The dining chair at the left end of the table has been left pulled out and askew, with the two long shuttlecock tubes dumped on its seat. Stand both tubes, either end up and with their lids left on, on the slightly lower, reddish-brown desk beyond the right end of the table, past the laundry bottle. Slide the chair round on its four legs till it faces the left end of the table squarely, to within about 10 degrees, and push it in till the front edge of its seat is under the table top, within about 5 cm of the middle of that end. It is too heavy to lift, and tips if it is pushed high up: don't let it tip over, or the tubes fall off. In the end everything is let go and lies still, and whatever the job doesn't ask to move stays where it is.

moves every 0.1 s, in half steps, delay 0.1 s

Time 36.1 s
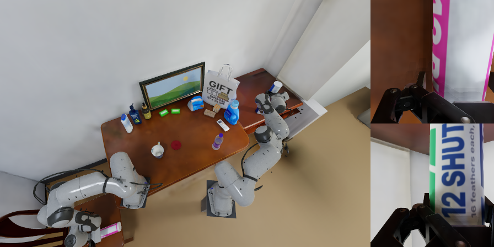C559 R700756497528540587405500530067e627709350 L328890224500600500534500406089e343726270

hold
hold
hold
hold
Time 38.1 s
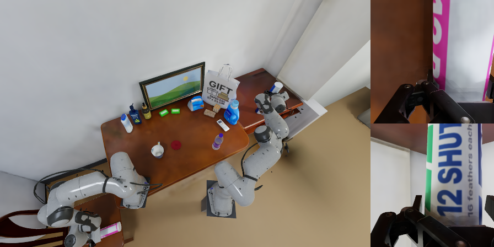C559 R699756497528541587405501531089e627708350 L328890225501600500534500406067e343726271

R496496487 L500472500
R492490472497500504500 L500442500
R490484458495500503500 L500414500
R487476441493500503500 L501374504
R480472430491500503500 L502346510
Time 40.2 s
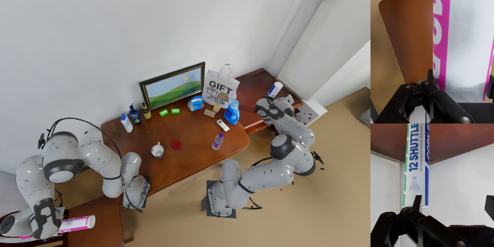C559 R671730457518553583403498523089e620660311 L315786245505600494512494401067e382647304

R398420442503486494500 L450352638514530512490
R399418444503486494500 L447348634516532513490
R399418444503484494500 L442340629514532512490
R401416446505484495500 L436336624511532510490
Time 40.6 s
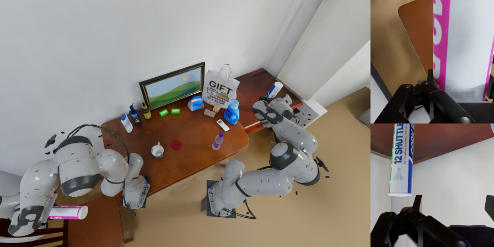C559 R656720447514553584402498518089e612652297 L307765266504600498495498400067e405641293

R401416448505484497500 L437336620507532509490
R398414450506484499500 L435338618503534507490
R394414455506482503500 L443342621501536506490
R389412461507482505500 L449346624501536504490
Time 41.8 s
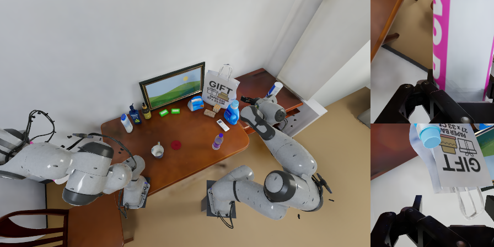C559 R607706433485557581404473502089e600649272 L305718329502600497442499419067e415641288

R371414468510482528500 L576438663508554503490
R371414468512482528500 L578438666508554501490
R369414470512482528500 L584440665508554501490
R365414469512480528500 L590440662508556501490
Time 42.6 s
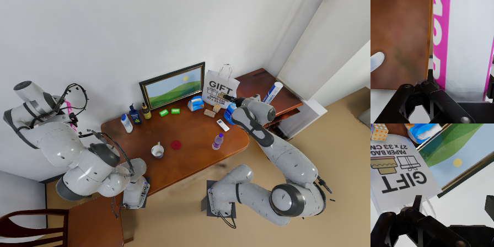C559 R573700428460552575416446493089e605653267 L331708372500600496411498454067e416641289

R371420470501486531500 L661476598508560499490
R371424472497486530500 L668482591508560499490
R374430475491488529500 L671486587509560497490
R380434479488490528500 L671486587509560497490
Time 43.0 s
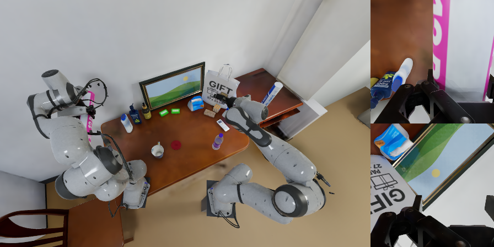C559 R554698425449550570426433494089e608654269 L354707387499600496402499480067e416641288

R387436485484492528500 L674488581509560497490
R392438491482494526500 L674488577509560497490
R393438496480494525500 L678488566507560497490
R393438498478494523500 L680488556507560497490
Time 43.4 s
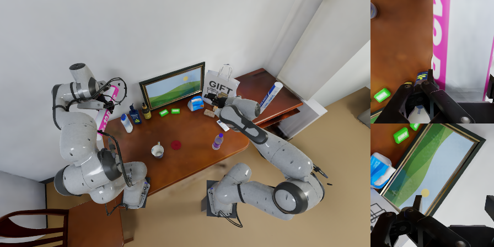C559 R536697421438551560439421504089e607652274 L383706401499600497401499511067e416641287

R391438499478494523500 L683488544507560497490
R391438501478494525500 L685490535507560497490
R391438501480494525500 L688490529507560495490
R391438499480494525500 L688492525507560495490
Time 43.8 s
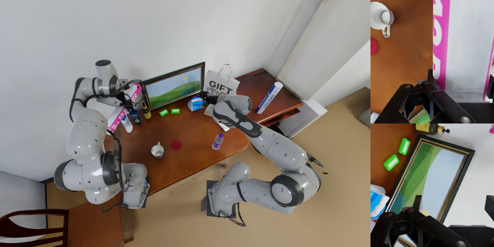C559 R522697420432553551448416517089e605649280 L407706405498600497406499534067e416641288

R399438501482494524500 L682492526505558495490
R405440502483494522500 L678492529505556495490
R415440503486494522500 L663488535507552495490
R423440502489494521500 L650486537507548495490
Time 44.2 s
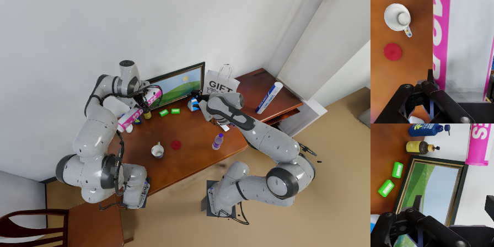C559 R508698419426552543457415529089e601646287 L433707406498600497418500557067e416641290

R433440504491492519500 L628486536505540493490
R439438503493492517500 L610484535505536493490
R447436502496494516500 L586484531505528493490
R453436501498494516500 L568484529505524493490
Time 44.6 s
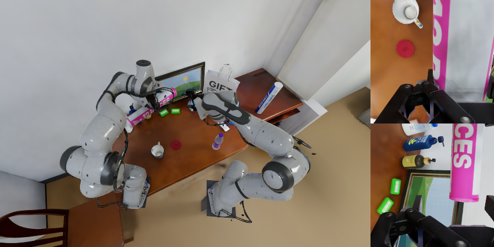C559 R499698419422551537463415538089e598645293 L450707408497600498429499570067e417640295

R462438500502494512500 L549484524505516493490
R467438501504494511500 L535484522505512493490
R476438500507494509500 L528484518505510493490
R482438501507494509500 L526484516505510493490
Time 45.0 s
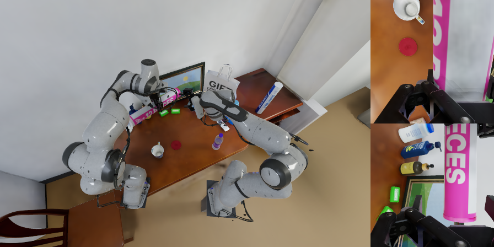C559 R494698419420550534466416542089e596644295 L454707409497600498432500574067e418639297

R486438500509494507500 L524484516505510493490
R488438500509494507500 L524484516505508493490
R488438498511494506500 L520486513505506495490
R486438498511494506500 L515492510503504496490
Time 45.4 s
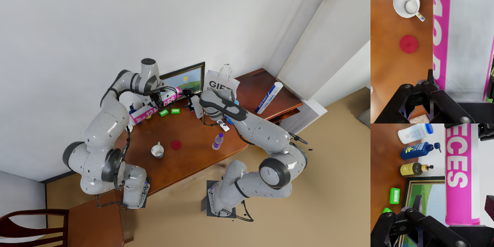C559 R494697420420549534466416542089e596644296 L456705411499600499435500576067e418639298

R488446496509496505500 L507496505
R493462493508496503500
R497480491506498503500 L496502501
R501494492 L496502501
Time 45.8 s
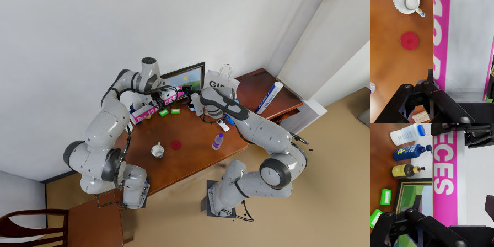C559 R492690420418546534468414539089e596644295 L458705411500600500436500576067e418639298

R503502494
R503506496
R503510496
R503508496
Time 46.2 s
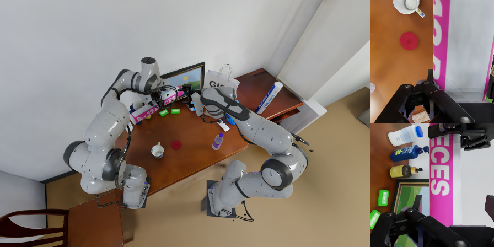C559 R492689420418545534468413538089e597644295 L457705412500600500435500576067e418639298

R502506498
hold
hold
hold
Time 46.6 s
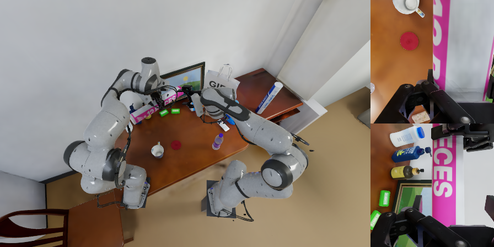C559 R492690419418545534468413538089e597644295 L457705412500600500435500576067e418639298

hold
hold
hold
hold
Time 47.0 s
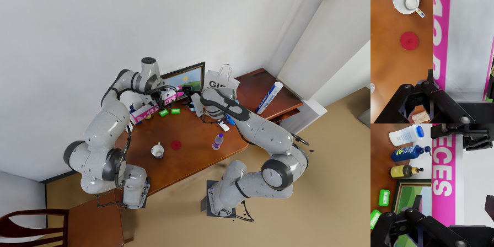C559 R493690419418545535468413538089e597644295 L457705412500600500435500576067e418639298

R489508506
R476514510
R450528523
R428540533
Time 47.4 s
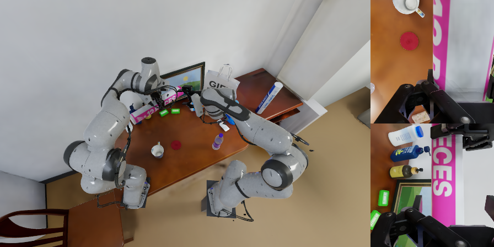C559 R492690419417544535469413538089e596644296 L457705412500600500435500576067e418639298

R416548544
R415546552
R420540557
R424534557
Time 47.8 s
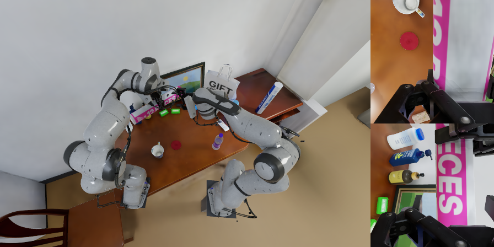C559 R480698421417544534469413539089e588642303 L457705412500600500435500576067e418639298

R437524553
R448516547
R464506537
R478500527
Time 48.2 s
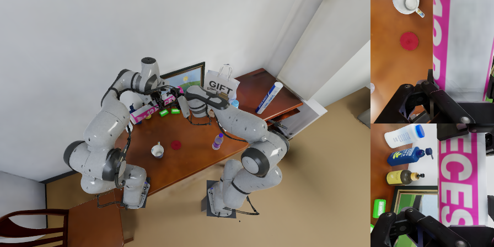C559 R473703426418545535469413539089e579641307 L457705412500600500435500576067e418639298

R485494520
R489490517
R490490515
R488490512
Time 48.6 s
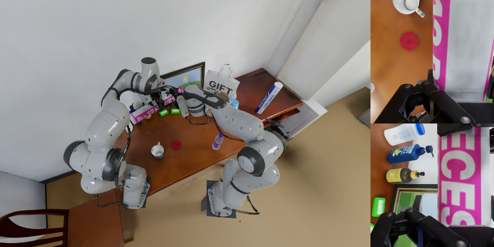C559 R473703427419546536468413539089e576640308 L457705412500600500435500576067e418639298

R488492510
R491496507
R493500503
hold
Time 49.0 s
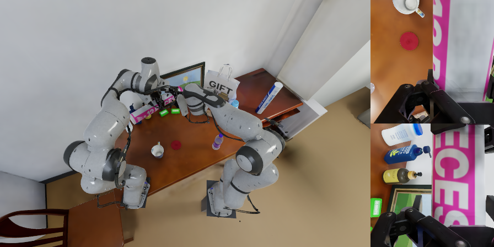C559 R471702429418545535468413538089e575641309 L457705412500600500435500576067e418639298

hold
hold
hold
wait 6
R502498498500498500466
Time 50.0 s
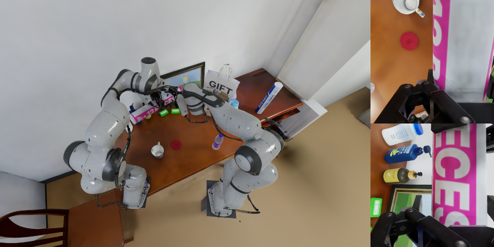C559 R471702429418546535468413538089e574640309 L457705412500600500435500576067e418639298

R502498498500498500466
R502498498500500500469
R502498498500500500480
R502500498500500500488
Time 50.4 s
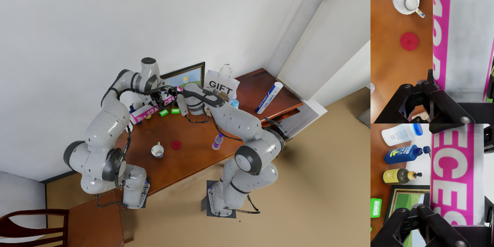C559 R471702429418545535468413538067e575640309 L457705411500600500435500576067e418639298

R502500498500500500488
R502500498500500500488
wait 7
L500500500500500500523
L498500500500500500523
L498500500500500500522
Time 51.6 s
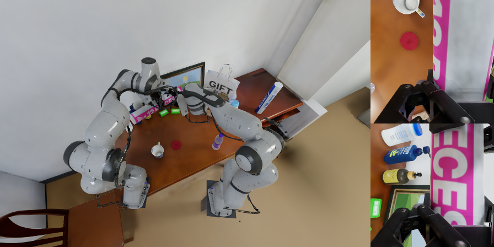C559 R471702429418545535468413538066e575641309 L457705411500600500435500576077e418639298

L498502500500500500512
R496494499
R496494499 L498504502
R496494501 L498504502
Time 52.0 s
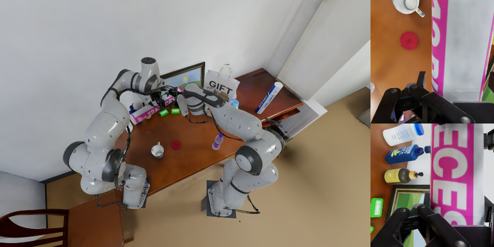C559 R472703428418546534468413538066e575641309 L457705411500600500435500576089e418639298

R498494502 L498504502
R500496502 L498504502
R499496504
R499498504
hold
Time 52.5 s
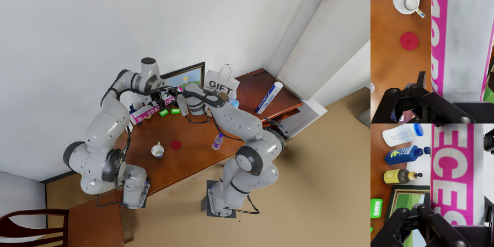C559 R471702428418545534468413538066e575641309 L457705411500600500435500576089e418639298

L500484502
L502468502
L500432502
L498398500
L474382500498498502500
L451380505498494502500
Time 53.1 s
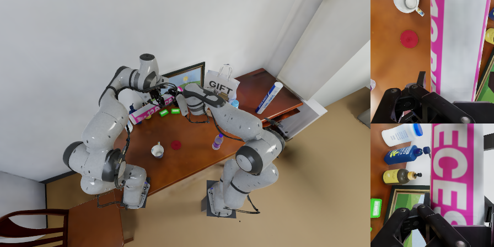C559 R471702428418545534468413538066e575641309 L457697412501600501435499576089e418639298

R504498501503500496490 L399414513496488501500
R510494502505498495490 L353450520495484503500
R522482499514496488490 L320478525495482503500
R533470497521496485490 L304494522495480503500
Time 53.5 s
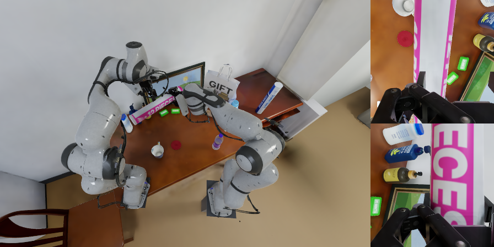C559 R472701429419547535465413534066e576641308 L440685415502600502428500570089e416639298

R548454493527494482490 L303498520495480505500
R559446485532492479490 L305500517495480505500
R570442478536490477490 L309500519495480505500
R577440473540488476490 L311500521495480505500
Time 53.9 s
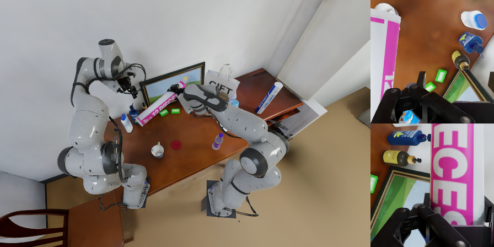C559 R479694431424550541452414516066e581641305 L409686418502600501420501559089e414639300

R579442472540488474490 L309502521497480506500
R580444470543488472490 L307506519497480506500
R577446471543488470490 L312520499497480506500
R577448471545486471490 L315530482497480506500
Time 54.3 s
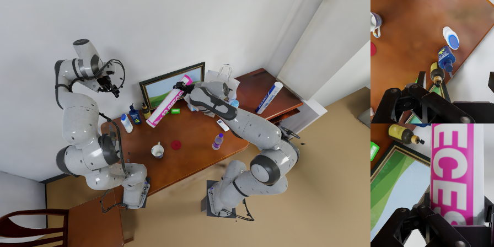C559 R491683430429551548439421494066e589642297 L381689419502600501412502548089e412639304

R577450473545486469490 L327546457497482506500
R577452475545486469490 L334558436497482506500
R578452478546486467490 L345570417497484506500
R580454478546486467490 L353578405497484504500
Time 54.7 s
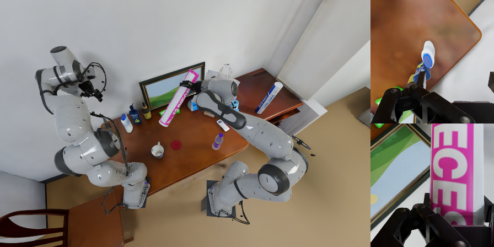C559 R501674429433550555430433475066e594643289 L357696413502600501408501538089e410639306

R598460483546488465490 L358582399497486504500
R614468485544490464490 L362582396499486504500
R637482491540496464490 L363582394499486504500
R651494493536500465490 L364580396499486504500
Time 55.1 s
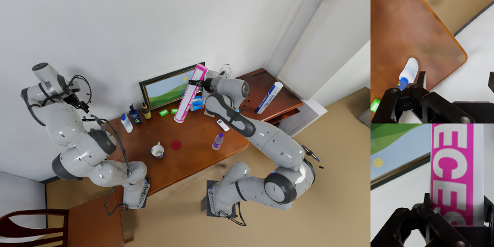C559 R517665429439547564421455459066e599646281 L334708399502600501404502528089e407639304

R658506496531504466490 L362580396497486504500
R662512501529504468490 L360582398495486503500
R661516503527506468490 L363582394495484503500
R661516507527506470490 L367582391495484503500
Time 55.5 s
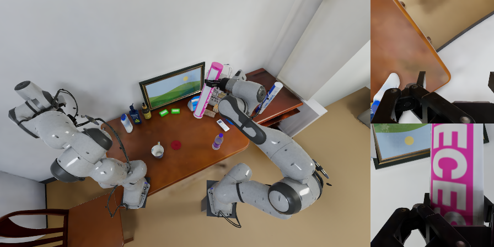C559 R545663430451545575413479456066e603650271 L311722380501600501401501516089e404640305

R658518510525508471490 L388578375498484502500
R656518514522510475490 L406572362498484500500
R655522520515516480490 L433562346500484500500
R654524524510520485490 L453554335500484500500
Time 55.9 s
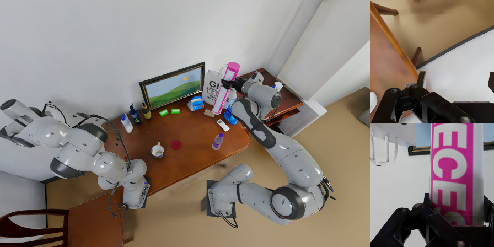C559 R571663433463541583408495461066e605653266 L294734358500600499400500505089e400641308

R653528532505524491490 L470548327502484500500
R654528538503526494490 L479546323502484500500
R657526544501530494490 L485542322502486502500
R658524551499532494490 L487540320502486502500
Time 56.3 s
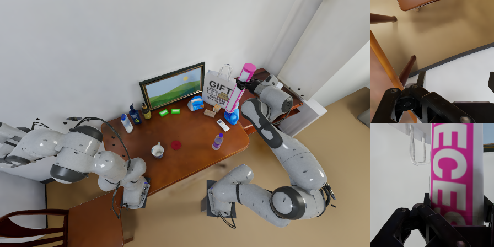C559 R594666435475539588404498474066e605653266 L289743331501600500400501493089e399641305

R661524555499532494490 L489540320500486502500
R663524557497532493490 L487540320500486502500
R663526559497532493490 L485544322498486502500
R661524561497532495490 L481548323498486500500
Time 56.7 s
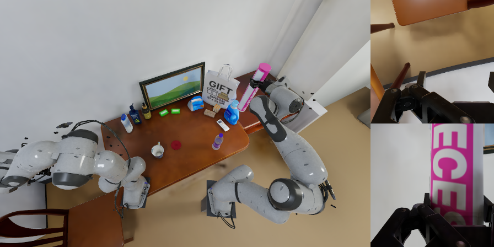C559 R616668440488540591401498488066e604651270 L287749306500600501401500484089e399641301

R651532572499532496490 L486560326498486500500
R645542581499530496490 L488570326496486499500
R621566597499528496490 L502588332492486501500
R601584609499526494490 L515602338492488501500
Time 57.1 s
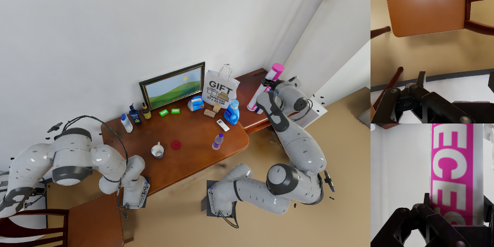C559 R640674447503541591400497505066e604649282 L287757279499600504404500473089e393643305

R577596617499522494490 L531618349492488499500
R564600621499520492490 L544628359492490499500
R556598620501518492490 L551636366494490499500
R557594618503518492490 L554638371496492499500
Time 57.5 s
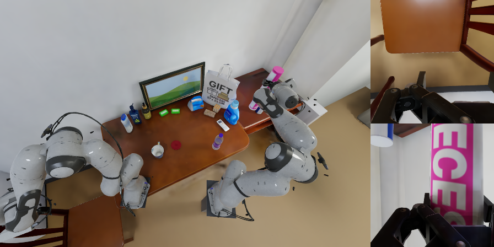C559 R653694464515542589402497517066e608650305 L293776253497600501407498463089e378649310

R559596616503518492490 L556640373496492499500
R559596616505518495490 L556640373498492502500
R555604614505516497490 L554640375498492502500
R554612609507514497490 L551638376500492502500
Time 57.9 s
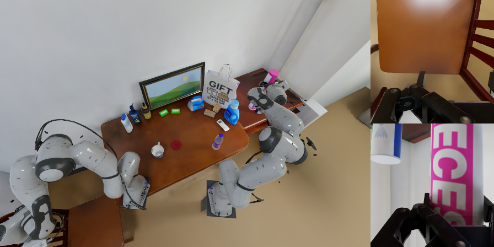C559 R660710476523543587403500525066e610656323 L303794236496600499410496457089e366656306

R543618586507510497490 L546638373500492502500
R535620562507506495490 L540638373500492502500
R528608541507504495490 L538640372501492504500
R524592528507502493490 L536644372501492504500
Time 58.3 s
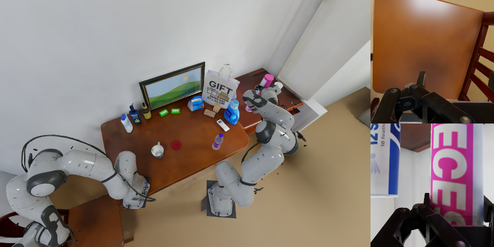C559 R663731485526544586405498530066e614668337 L314813217496600498413495450089e355668293

R519568523507502491490 L536646370501492504500
R515550523507500491490 L536648368501490506500
R509530524507500491490 L534648372501490506500
R507514523507500491490 L532648373501492506500
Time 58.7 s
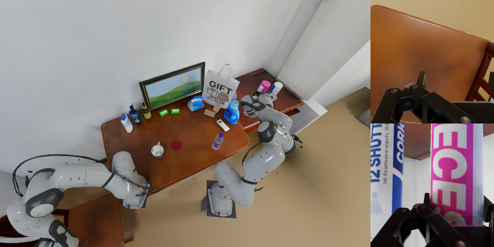C559 R665748486527544586405498531066e620678341 L326834195495600498418495442089e350686274

R505496523507500491490 L520650394501494506500
R505482523507500493490 L507650412499496508500
R503476521507498493490 L492652444499500506500
R503472521505498493490 L481652469499502506500
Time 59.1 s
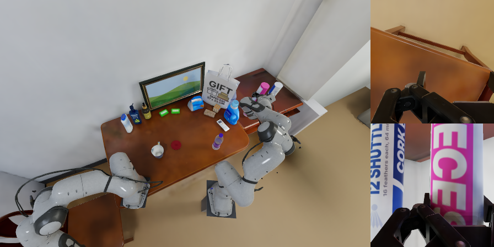C559 R666751486527544586405498531066e621681342 L332851183495600497421494439089e351702262

R503474519505498493490 L474638484499504506500e521624453
R503478517505498493490 L471624490499504506500e524614459
R502482514505500493490 L475596492501502506500
R500490510 L479572489
